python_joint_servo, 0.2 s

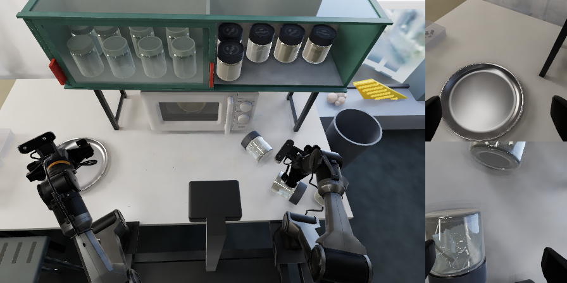R joints -13 52 -35 7 55 -64, 191 -309 150, 39 1 -92, 70 -65 29, 98. L joints 38 31 -44 0 50 0, 165 406 289, 71 45 -55, 55 -84 1, 98. Camera -197 -5 918, 54 -3 -84, -1 -100 2
right.servo_j([-0.221, 0.907, -0.602, 0.115, 0.965, -1.109])
right.gripper.move(0.098)
left.servo_j([0.660, 0.545, -0.764, 0.002, 0.876, -0.002])
left.gripper.move(0.098)

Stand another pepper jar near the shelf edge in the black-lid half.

right.servo_j([-0.396, 0.931, -0.573, 0.162, 1.103, -1.381])
right.gripper.move(0.099)
left.gripper.move(0.099)
